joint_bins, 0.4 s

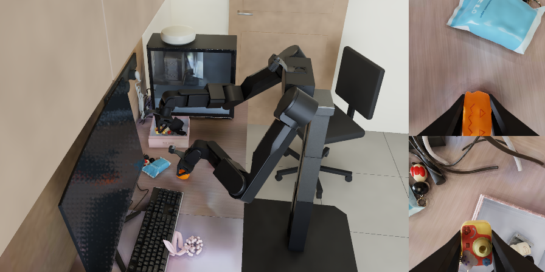R joints -52 7 38 -58 -33 -1 79, 613 -78 106, 31 15 -94, 44 -90 0, 35. L joints 32 -27 -58 96 38 48 -62, 472 140 28, 51 -5 -86, -10 -100 0, 30. Camera 169 1561 1217, 11 -82 -56, -99 -13 0

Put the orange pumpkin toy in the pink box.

125 128 130 149 129 83 113 0 132 126 129 136 124 132 117 0
